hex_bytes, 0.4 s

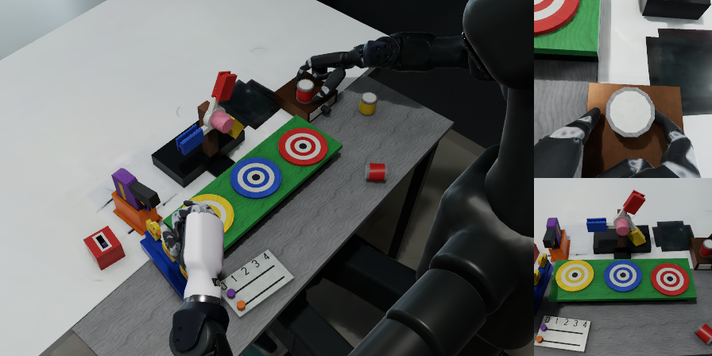R 97 976 1046, -46 81 -37, -73 -11 68, 49, tips 12 90 171, 12 154 187, -2 93 119, -22 96 123, -41 100 123. L -151 813 558, -57 48 67, 52 -41 75, 51, tips 31 97 166, 32 169 174, 30 105 106, 50 108 102, 68 113 99. Camera 1036, 0 78 62, 100 0 0

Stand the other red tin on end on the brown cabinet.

87E7776B27C37946DA67780080080080080080080080080080080080080080080080080080080080080069B800800800800800800800800800800800800800800800
